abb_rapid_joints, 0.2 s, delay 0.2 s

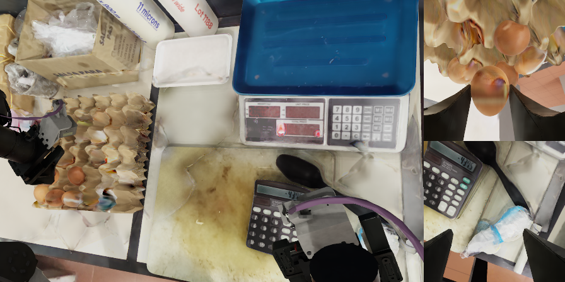R joints 10 59 55 -47 -8 -10, 253 -170 188, 60 24 -76, 37 -93 0, 81. L joints 27 130 127 -90 -6 67, 345 459 142, -9 7 -99, -65 -76 1, 44. Camera 290 -200 744, 19 38 -90, 8 -92 -37
T_ROB_R: MoveAbsJ [9.7,58.8,54.8,-46.6,-8.0,-9.6], vmax, fine, tool0;
T_ROB_R: g_MoveTo 80.6;
T_ROB_L: MoveAbsJ [26.8,130.1,127.3,-90.3,-5.7,67.0], vmax, fine, tool0;
T_ROB_L: g_MoveTo 43.6;

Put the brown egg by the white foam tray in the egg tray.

T_ROB_R: g_MoveTo 80.5;
T_ROB_L: MoveAbsJ [26.4,129.9,124.2,-87.7,-9.2,68.6], vmax, fine, tool0;
T_ROB_L: g_MoveTo 31.4;
